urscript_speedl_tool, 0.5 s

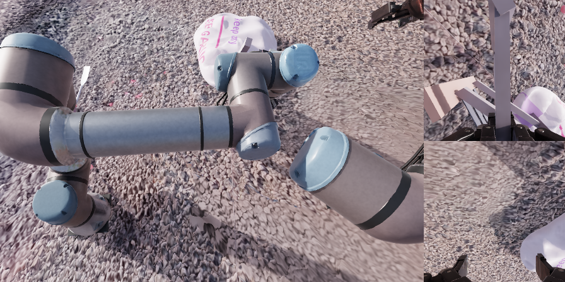R 499 469 614, -7 87 48, -100 -3 -9, 88. L 121 605 465, -12 88 45, -68 -41 61, 17. Camera 894, -2 89 45, 100 2 0

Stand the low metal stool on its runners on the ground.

speedl(in_tool([0.000, 0.000, 0.000, 0.00, 0.00, 0.00]), a=5) # right
rq_move(0) # right
speedl(in_tool([-0.020, 0.037, -0.025, 0.13, 0.09, 0.00]), a=5) # left
rq_move(254) # left
